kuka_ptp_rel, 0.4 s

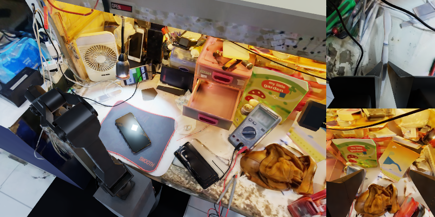R joints 1 69 74 -45 0 -1, 348 -225 280, 77 1 -63, 2 -100 1, 86. L joints 78 94 51 -28 18 43, 119 542 20, 36 22 -90, 54 -84 1, 7. Camera -95 4 720, 50 30 -81, 49 -87 -2

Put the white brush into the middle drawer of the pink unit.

L: PTP_REL {A1 0.66, A2 -2.20, A3 -2.33, A4 0.90, A5 -1.17, A6 -2.32}
L: GRIP(0.0)
